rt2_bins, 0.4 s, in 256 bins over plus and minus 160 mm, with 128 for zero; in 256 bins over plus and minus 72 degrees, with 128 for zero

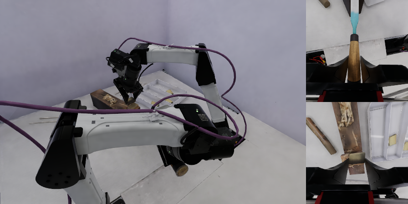R 343 -19 167, 45 6 -89, 9 -100 -2, 49. L -9 36 186, 70 -23 -67, -20 -97 12, 33. Camera -251 274 633, 65 -47 -60, -59 -81 0

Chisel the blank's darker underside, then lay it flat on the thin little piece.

0 129 127 129 128 128 128 157 128 128 128 128 128 128 195
